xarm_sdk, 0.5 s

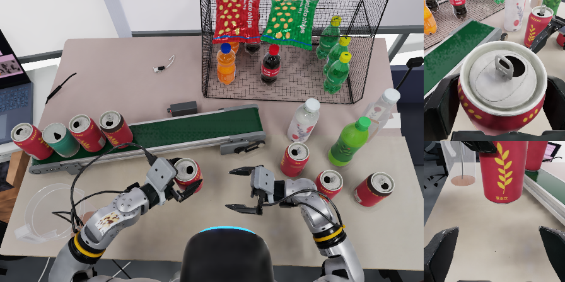R 263 -12 130, 9 97 -24, 100 -9 2, 81. L 282 88 190, 65 -67 -36, -72 -69 -4, 66. Camera 10 -6 853, 47 6 -88, 4 -100 -4
right.set_servo_cartesian([262.9, -12.0, 129.7, 174.2, -76.2, 90.4])
right.set_gripper_position(843)
left.set_servo_cartesian([281.8, 88.5, 190.3, -174.5, -68.6, -51.6])
left.set_gripper_position(689)

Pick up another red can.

right.set_servo_cartesian([219.6, -150.4, 78.6, 188.3, -79.9, 50.5])
right.set_gripper_position(850)
left.set_servo_cartesian([301.0, 197.7, 229.9, -194.9, -79.0, 1.0])
left.set_gripper_position(519)
